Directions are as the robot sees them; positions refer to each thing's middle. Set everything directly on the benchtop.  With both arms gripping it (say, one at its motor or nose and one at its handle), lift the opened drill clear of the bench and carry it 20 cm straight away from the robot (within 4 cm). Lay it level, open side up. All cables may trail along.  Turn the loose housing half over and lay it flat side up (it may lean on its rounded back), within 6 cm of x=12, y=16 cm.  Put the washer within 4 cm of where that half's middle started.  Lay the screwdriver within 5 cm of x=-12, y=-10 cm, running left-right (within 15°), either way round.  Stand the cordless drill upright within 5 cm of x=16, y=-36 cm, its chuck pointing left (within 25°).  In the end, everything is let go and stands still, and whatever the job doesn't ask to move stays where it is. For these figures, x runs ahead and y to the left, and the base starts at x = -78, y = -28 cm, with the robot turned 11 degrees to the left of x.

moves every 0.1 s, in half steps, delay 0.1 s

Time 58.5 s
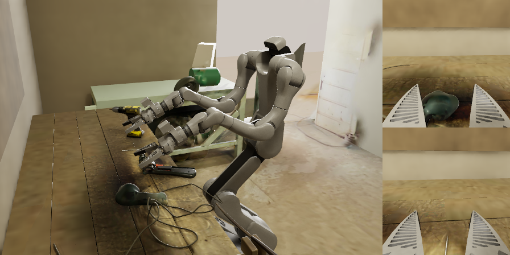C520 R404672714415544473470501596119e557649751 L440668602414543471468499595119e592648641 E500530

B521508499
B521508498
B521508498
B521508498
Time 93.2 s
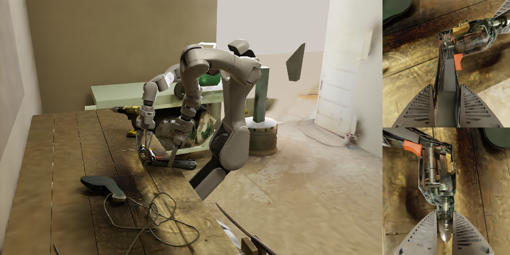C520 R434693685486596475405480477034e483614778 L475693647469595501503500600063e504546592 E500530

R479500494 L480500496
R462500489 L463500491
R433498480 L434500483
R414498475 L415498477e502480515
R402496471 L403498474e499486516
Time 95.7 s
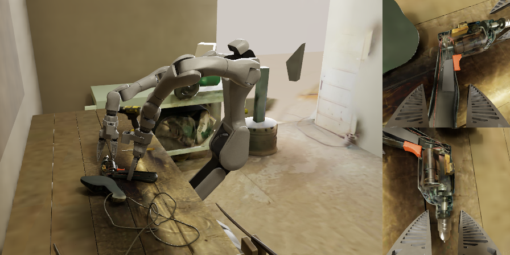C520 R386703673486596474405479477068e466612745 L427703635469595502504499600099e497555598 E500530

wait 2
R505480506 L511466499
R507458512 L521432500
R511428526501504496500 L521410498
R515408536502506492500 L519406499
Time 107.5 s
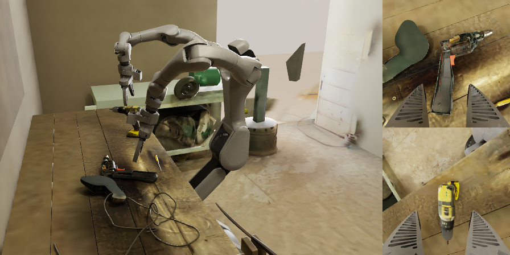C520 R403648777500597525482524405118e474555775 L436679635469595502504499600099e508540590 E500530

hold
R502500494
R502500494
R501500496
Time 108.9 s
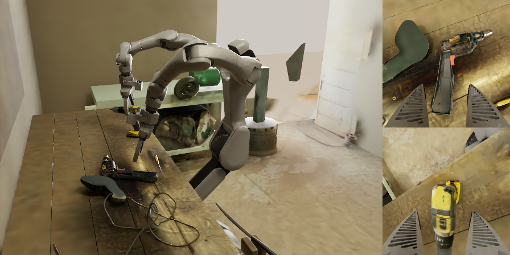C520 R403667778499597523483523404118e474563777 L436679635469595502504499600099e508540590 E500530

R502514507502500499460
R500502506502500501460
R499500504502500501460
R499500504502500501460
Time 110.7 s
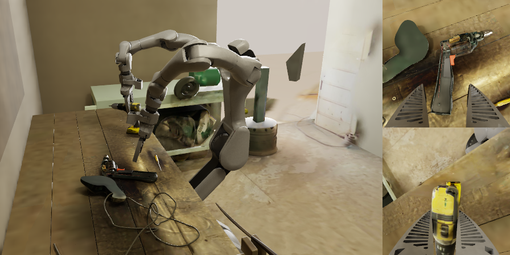C520 R404663779500597523484523404056e473563776 L436679635469595502504499600099e508540590 E500530

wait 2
R493500490500486500490
R486500477500470500490
R477504452498450499490
R476508439499436498490
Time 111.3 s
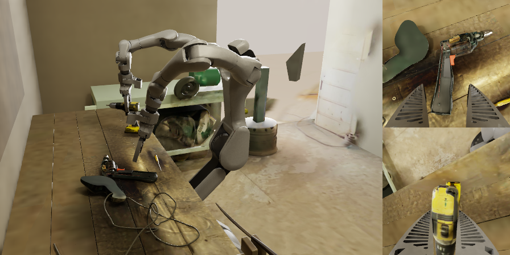C520 R399661775494597524504524403056e472563774 L436679635469595502504499600099e508540590 E500530

R477512437499430498490
R480516438499428496490
R479514436499424496490e504486501
R472508425499416496490e509466505
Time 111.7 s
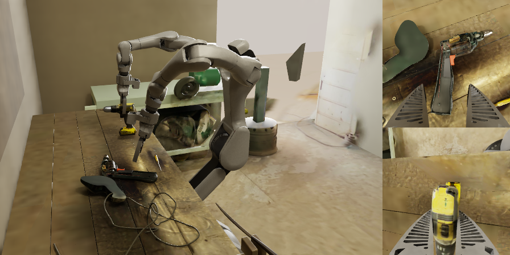C520 R394662767486597521539525411056e471564773 L436679635469595502504499600099e508540590 E500530

R459496411496410499490e513456506
R453490403496404499490e515454504
R459490403496406499490
R463490410498414499490
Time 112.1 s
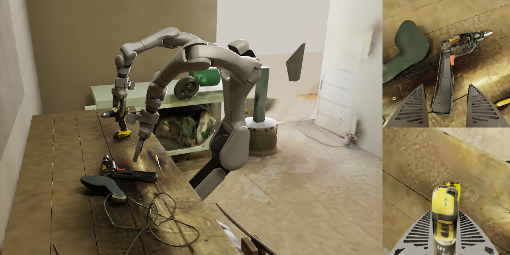C520 R387664756479597511579524444056e473559774 L436679635469595502504499600099e508540590 E500530

R463490421498422499490
R464494429498426499490
R466498432498428499490
R468504437498430499490
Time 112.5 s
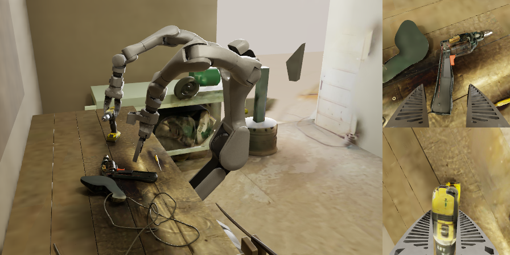C520 R379662741476597498597524493056e473557774 L436679635469595502504499600099e508540590 E500530

R485524458499452498490
R496538476501474498490e486512483
R505536491501490498490e492502485
R502522492
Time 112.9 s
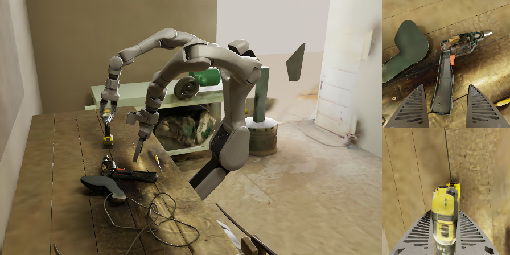C520 R375666735478597491595524521056e471559771 L436679635469595502504499600099e508540590 E500530

R501508490
R504506495
R506504495499498498540
R506504495499498498540
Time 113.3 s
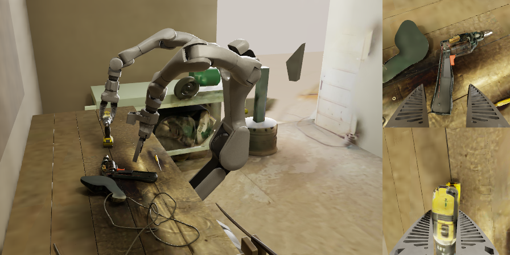C520 R374667735477597491595524522059e470559771 L436679635469595502504499600099e508540590 E500530

R506504495499498498540
R510508495499498498514
R509508496501500498505
R507506498
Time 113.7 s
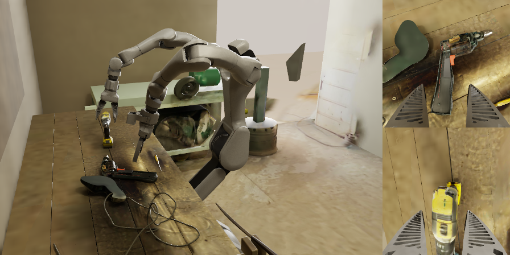C520 R374667734477597491594524522099e470559770 L436679635469595502504499600099e508540590 E500530

hold
hold
hold
hold
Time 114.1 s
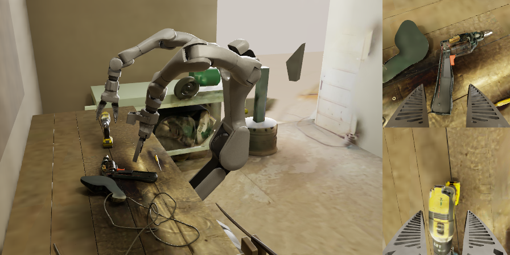C520 R375667734478597491595524522099e471558771 L436679635469595502504499600099e508540590 E500530

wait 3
R508472502
R513444506
R512424510
R510420509
R509420511
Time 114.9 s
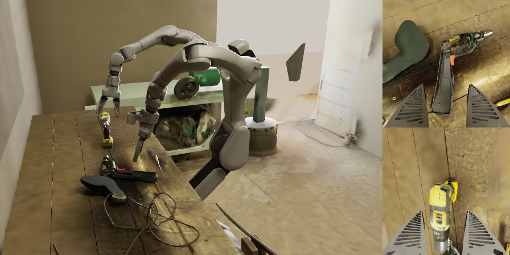C520 R378657734479597490595523522099e473554773 L436679635469595502504499600099e508540590 E500530

R509420511
R504448509
R498476506
R500494508
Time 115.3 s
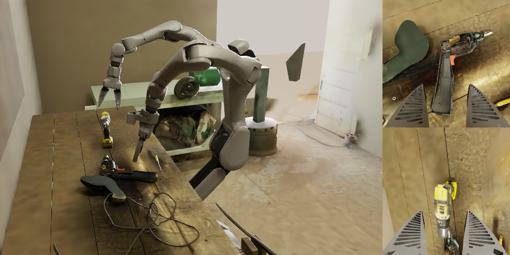C520 R380647734478597490595524522099e476549774 L436679635469595502504499600099e508540590 E500530

R500496508
R500496506
R498496506
R499498504
hold
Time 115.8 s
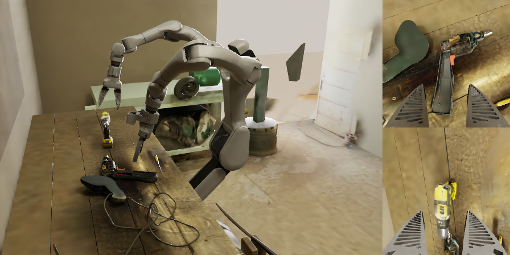C520 R380647735478597491595524522099e476549774 L436679635469595502504499600099e508540590 E500530

hold
hold
hold
hold
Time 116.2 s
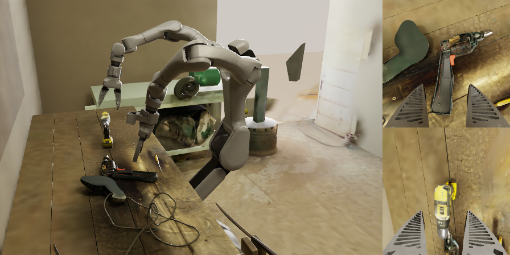C520 R380647735478597491595524522099e476549774 L436679635469595502504499600099e508540590 E500530

hold
hold
hold
hold
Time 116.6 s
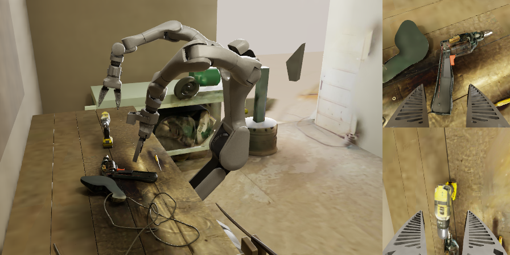C520 R380647735478597491595524522099e476549774 L436679635469595502504499600099e508540590 E500530

hold
hold
hold
hold
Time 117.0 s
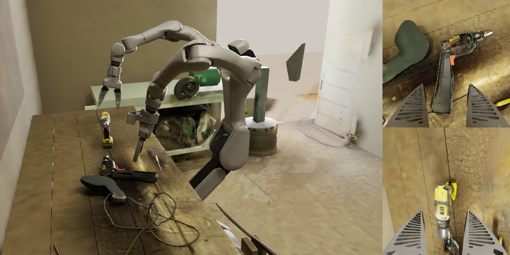C520 R380647735478597491595524522099e476549774 L436679635469595502504499600099e508540590 E500530

done
